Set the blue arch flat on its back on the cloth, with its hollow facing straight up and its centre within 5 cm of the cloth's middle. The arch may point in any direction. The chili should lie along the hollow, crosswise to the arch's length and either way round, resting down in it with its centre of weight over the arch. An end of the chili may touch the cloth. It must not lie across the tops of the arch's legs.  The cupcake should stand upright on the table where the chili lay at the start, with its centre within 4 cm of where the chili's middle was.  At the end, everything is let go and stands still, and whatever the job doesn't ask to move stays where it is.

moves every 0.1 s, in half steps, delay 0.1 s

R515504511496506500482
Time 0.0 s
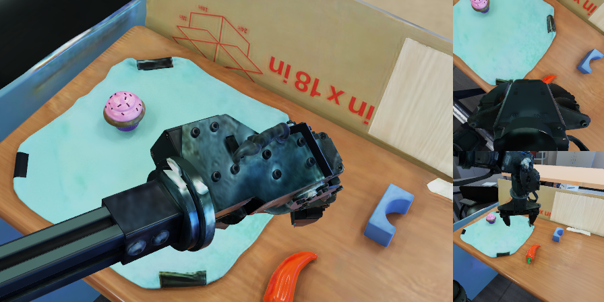C553 R508608312492592539401496490056

R533508517492514499482
R567526535482530501489
R592540549472540504500
R601554556469544508500
R599562556465544511500
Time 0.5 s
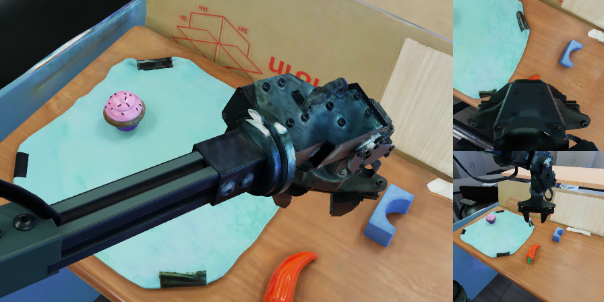C553 R522612319499596528402494516039

R593570555465544509500
R588578551467542509500
R559576536475532508500
R536570519480524506500
R514554505486512503500
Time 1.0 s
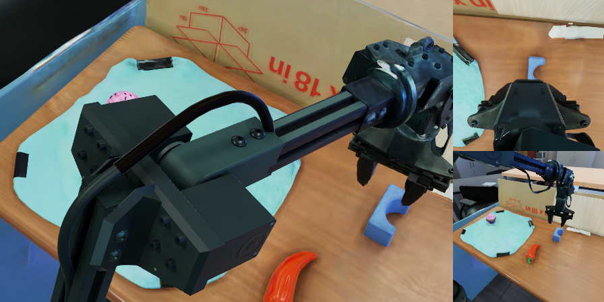C553 R542627330499600506414496551039

R504540502494502500500
R500526500
R502514500
R502508498
R502504498
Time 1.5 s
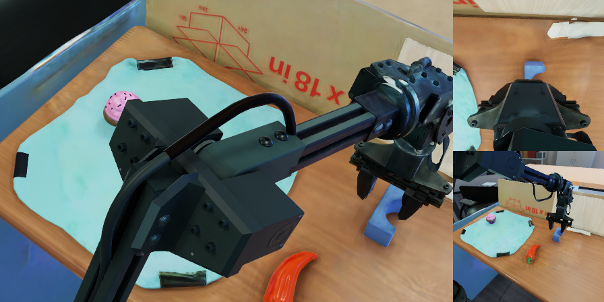C553 R543634331498600503416497553039

hold
hold
R502508500
R502518502
R502522502
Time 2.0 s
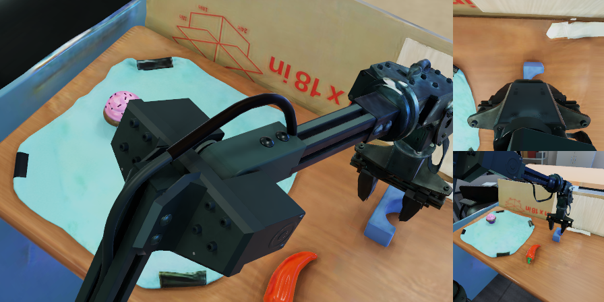C553 R543635331499600503416497554039

R500522500
R500514500
R500508498
R500504500500500500461
R500500500500500500461
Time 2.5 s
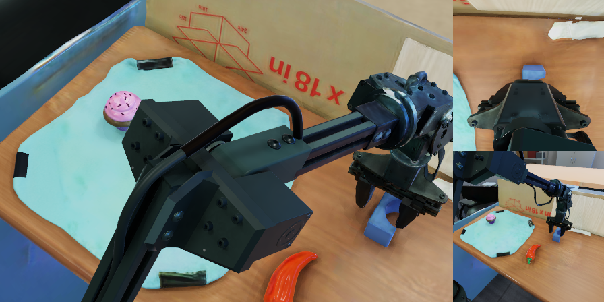C553 R543639331498600502416497554032

R500500498498500500476
R500500500500500500486
R500500500500500500486
R500500500500500500486
R496480502500494494490
R492458505501488490490
R451452516502474476490
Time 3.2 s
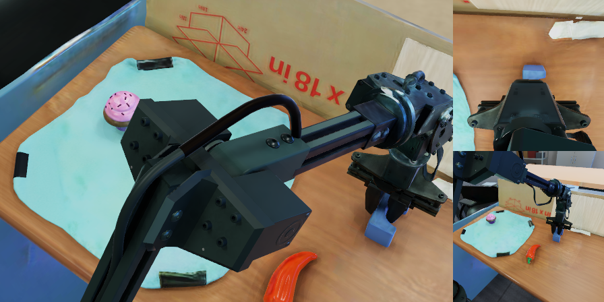C553 R543639331499600501415499552015

R416450529503462462490
R383456541501452458490
R370464550501446456490
R364474551501444456490
R361482549501442456490
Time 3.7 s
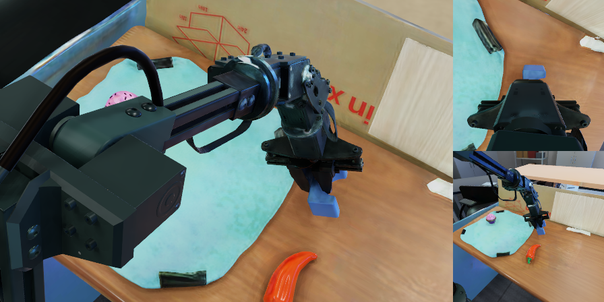C553 R523631336531595503407530523015

R361488545499442456490
R359494543497444456490
R367510540495446458490
R372522536493448460490
R404534524492458471490
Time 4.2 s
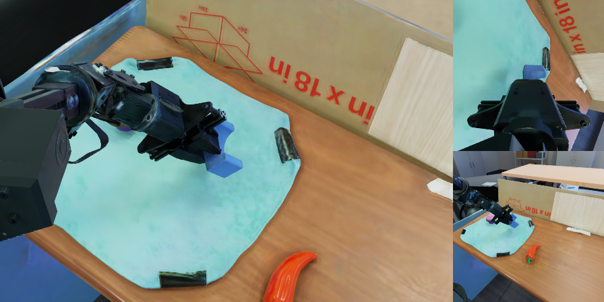C553 R498629345559578520422561490015

R431538515492468479490
R467534509497482488490
R484532503498490498490
R496522500
R500512500
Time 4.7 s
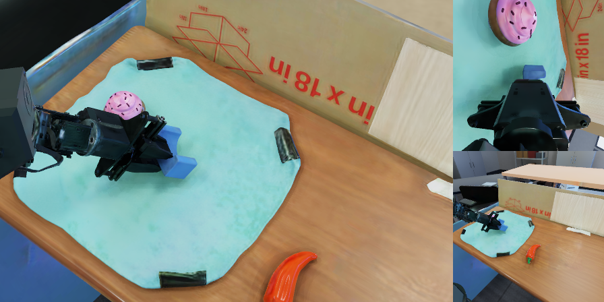C553 R484637349565569531437572471015

R500504500
hold
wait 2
R500502498500500500514
R500502498500500500514
R500502498500502500512
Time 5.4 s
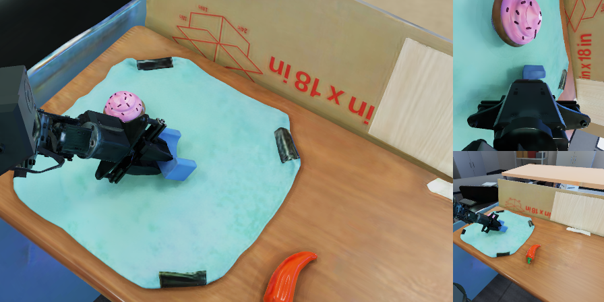C553 R484638349565569531437572471021

hold
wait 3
R498488498500500498500
R498478494
R489476493
R485476491
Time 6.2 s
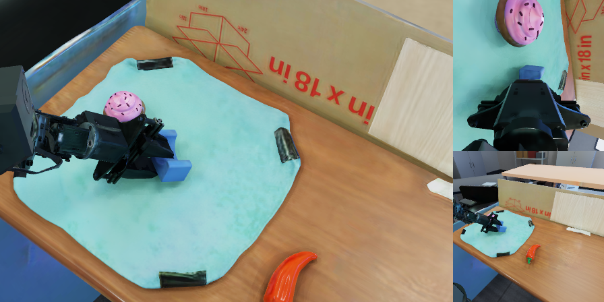C553 R483637349565569532438572470028

R498470474499514510517
R513462457498524520517
R541456439503536536510
R564458425506544548500
R592462417506554550500
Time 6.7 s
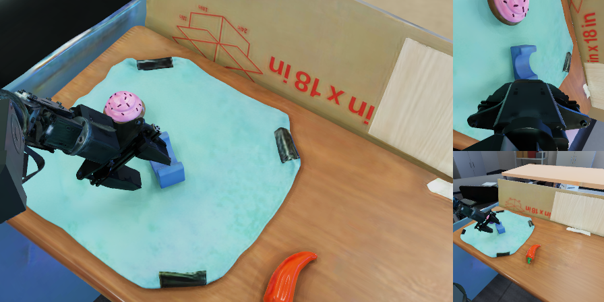C553 R483631339555581521422559477044

R602466416506556548500
R610472415506560548500
R614474413504562550500
R613488411500562550500
R613502407498564554500
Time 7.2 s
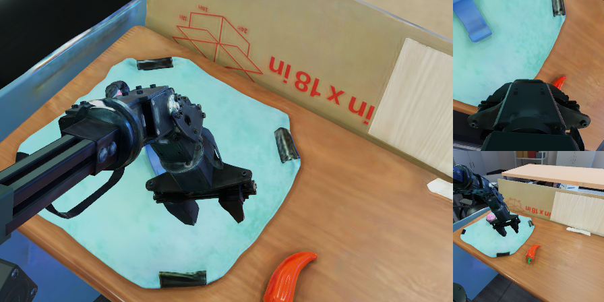C553 R501627322523597505403523508044

R594520424501554544500
R576538442503546534500
R541542459499530518500
R512536475499514508500
R499524490
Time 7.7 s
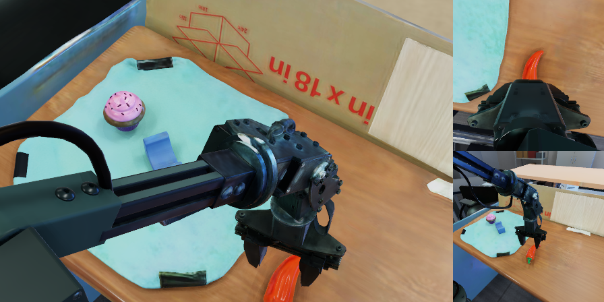C553 R515632311500600501407499536044

R499516492
R502508496
R504502496
R504500496
R502502496
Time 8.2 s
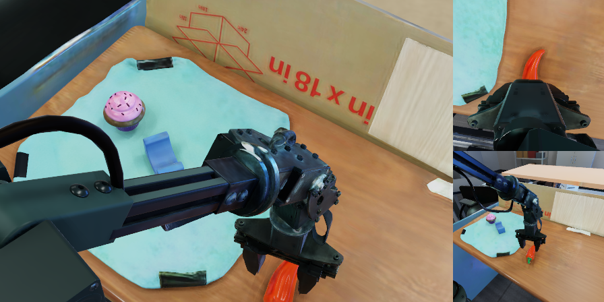C553 R514634310499600501407499537044

R504500498
R502500498
hold
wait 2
R502510500500502500500
R502518500500506500500
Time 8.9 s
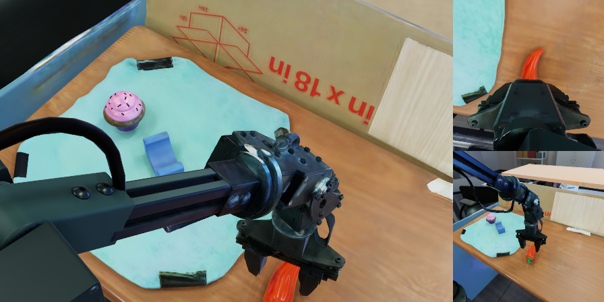C553 R515635310499600502408498538044

R502526498
R500530498
R500526498
R500520500
R498514500
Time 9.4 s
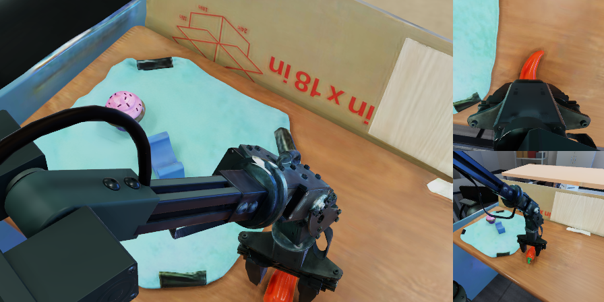C553 R515640310499600502408498539044

R498510500
R498504500498502502471
R500502500500502500471
R500500500500502500482
R500500502500502500490
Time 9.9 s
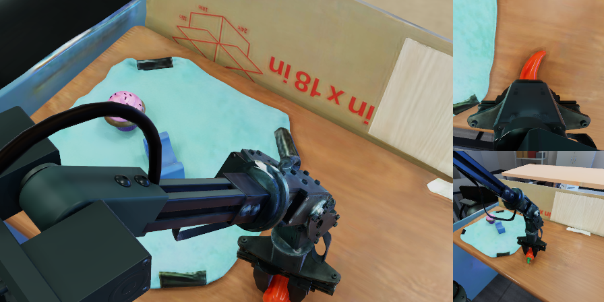C553 R515642310498600502408498539026

R500500500500502500491
R500500500500500500491
R497478510500502500490
R493456519502504498490
R469444545502516498490
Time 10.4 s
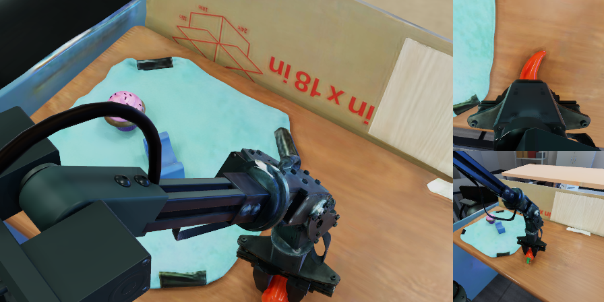C553 R514641309498600501410498542025

R449438568502528496490
R425450592500528496490
R412464603500526498490
R404474606500526498490
R404480606498526498490
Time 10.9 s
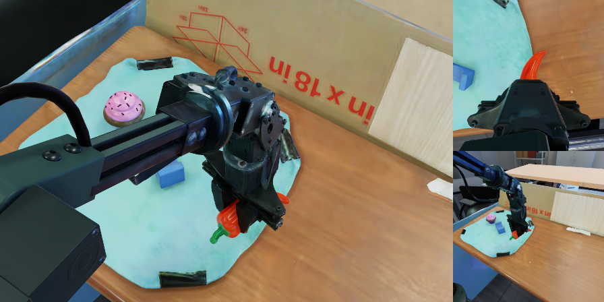C553 R501630327499600502431498573025

R405494600498524498490
R409506593498524498490
R431522568500516498490
R454534548502508498490
R475538518498502498490
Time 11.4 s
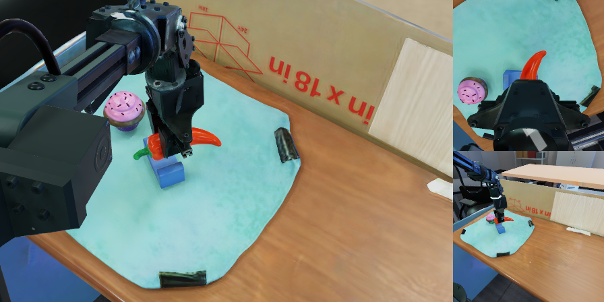C553 R484629346499600502453498588025

R486536501
R492524497
R494514496
R496506500
R496502500
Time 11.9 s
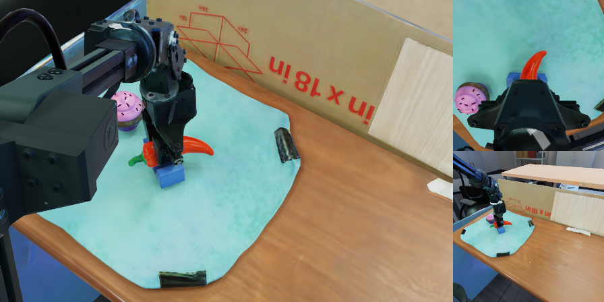C553 R481636348499600502456498590025

R494500502
R494500502
R496500500
R496500500
R496500500
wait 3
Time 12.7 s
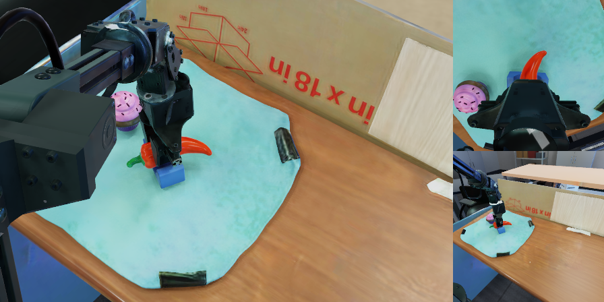C553 R481636348500600502455498589025

hold
R500500500500500500514
R500500500500500500509
R500500502500500500505
hold
hold
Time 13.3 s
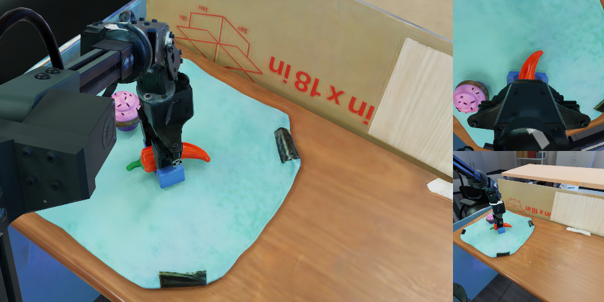C553 R481636348500600502455499589033

hold
R506486502500504502500
R512470503502508502500
R499460508502486502523
R485458513502466502523
R474466526502448502514
R467474535498436502500
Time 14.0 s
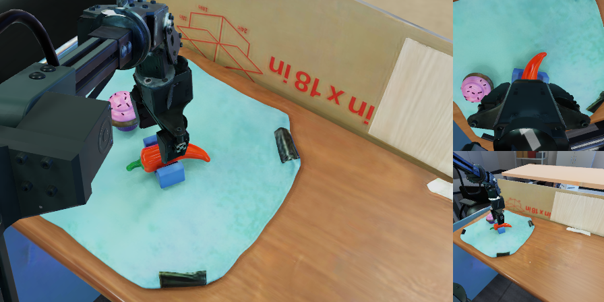C553 R481631350500600502442498581055

R463480541498430500500
R463486541498430500500
R461490543498430500500
R461490543498430500500
R463500541498432500500
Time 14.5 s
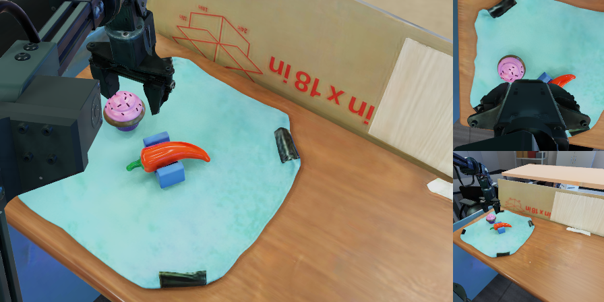C553 R474625360498600502405498532055

R465510537496436500500
R477524520496464500500
R490536505498490500500
R500528498
R502518498
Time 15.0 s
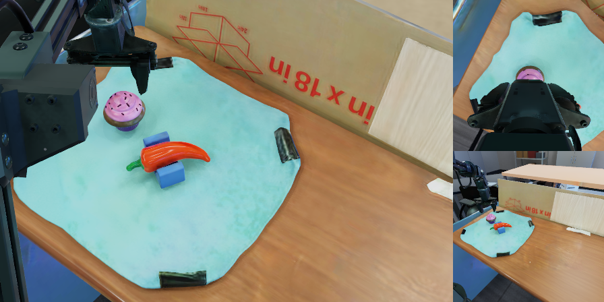C553 R469629366498600501400498499055

R502508498
R502504498
hold
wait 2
R510510501500502500500
R518520501500504500500
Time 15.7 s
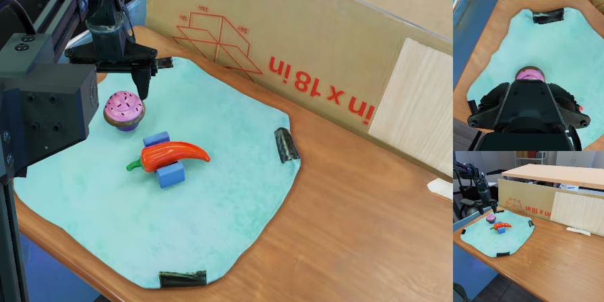C553 R469630366498600501400498498055

R516532499
R510540497
R508534495
R508528495
R508518499
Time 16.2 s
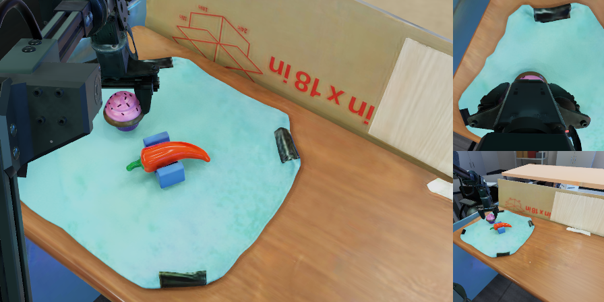C553 R469637366498600501400498498055

R508514499
R508506499500502500487
R508504499500502500487
R508502499498502500492
R508502499500502500493
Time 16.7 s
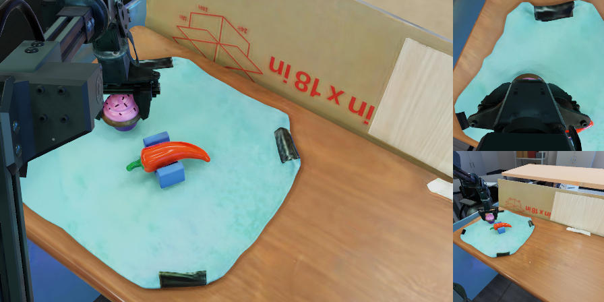C553 R470639366498600501400498498051

R508502499500502500493
R508502499
R506502500
R504500500
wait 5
R500474500
R502448502
R520430472
R536418445502500502490
R560428421504502502490
R578444414508504501490
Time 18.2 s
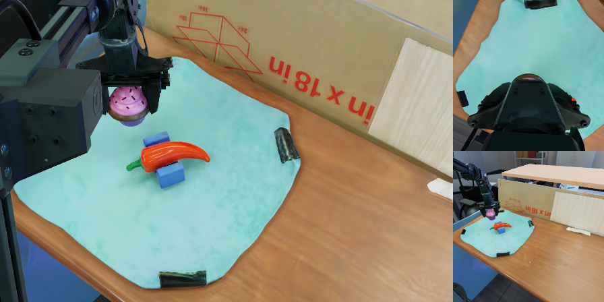C553 R475629359498600499400498496050

R585462405506506502490
R589474403506508500490
R589486401504508500490
R586494399504508500490
R588506399504508500490
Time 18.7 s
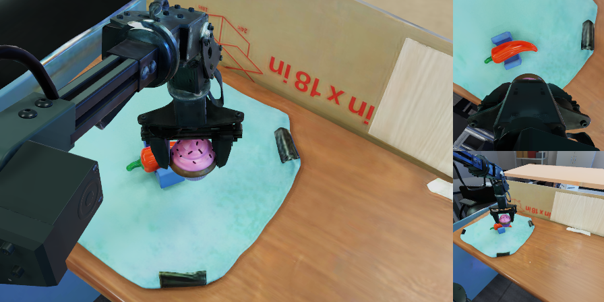C553 R495625335498600499400498495050

R586514399504508500490
R579530406502510502490
R571544410500512504490
R547548436500510504490
R529548460500510502490
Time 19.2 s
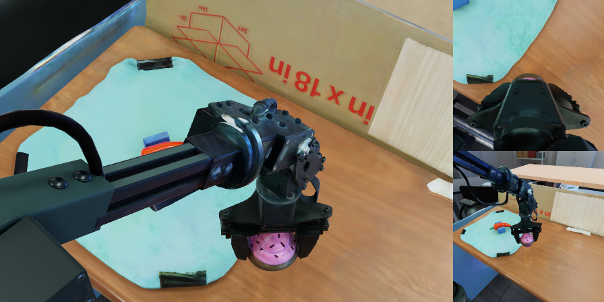C553 R514631314499600500400499495050

R511538483500506502490
R500528496
R496518502
R496512502
R498506502
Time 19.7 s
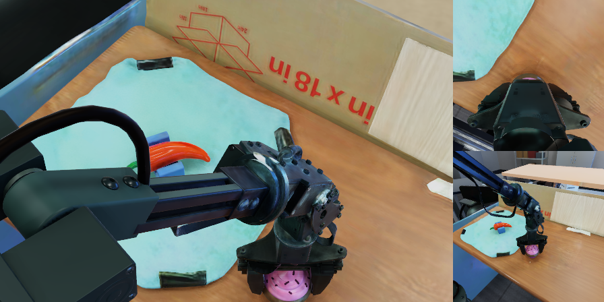C553 R516639310498600500400498498050

hold
R496500504
R496500504
hold
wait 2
R498500502502500500514
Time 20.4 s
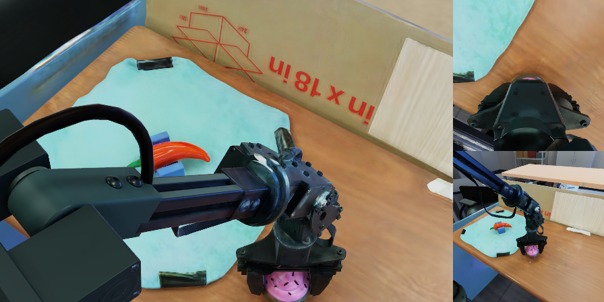C553 R516640310498600500400498498050

R498500500500500500507
R500500500500500500505
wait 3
R500490504
R501480510498498498500
R500470506
